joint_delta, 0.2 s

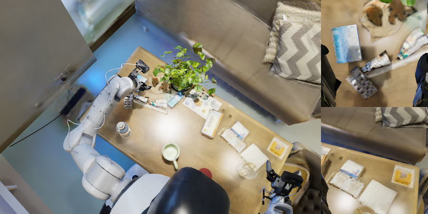R joints -87 -75 121 -128 -49 -26 59, 456 -341 363, 93 26 -26, 27 -96 3, 120. L joints 80 -43 -96 -98 39 -7 -65, 475 442 207, 59 -9 -80, -14 -99 0, 99. Camera 146 95 1377, 21 15 -97, 56 -83 0

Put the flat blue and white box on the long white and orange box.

L458493540575517489505499
